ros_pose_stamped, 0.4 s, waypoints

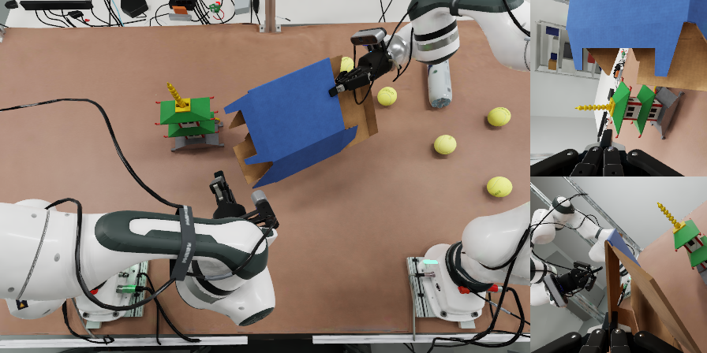R 444 -158 304, -54 83 -11, 63 32 -71, 4. L 194 143 314, 90 28 -33, -27 -24 -93, 0. Camera -81 21 1039, 35 1 -94, 0 -100 -1
right_pose: {position: {x: 0.4438, y: -0.1581, z: 0.3039}, orientation: {x: -0.580, y: -0.467, z: -0.069, w: 0.664}}
right_gripper: {position: 0.0040}
left_pose: {position: {x: 0.1940, y: 0.1432, z: 0.3137}, orientation: {x: -0.692, y: 0.432, z: -0.379, w: 0.438}}
left_gripper: {position: 0.0000}

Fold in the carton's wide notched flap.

right_pose: {position: {x: 0.4641, y: -0.1538, z: 0.3086}, orientation: {x: -0.454, y: -0.603, z: -0.116, w: 0.645}}
right_gripper: {position: 0.0000}
left_pose: {position: {x: 0.1939, y: 0.1430, z: 0.3135}, orientation: {x: -0.692, y: 0.431, z: -0.379, w: 0.437}}
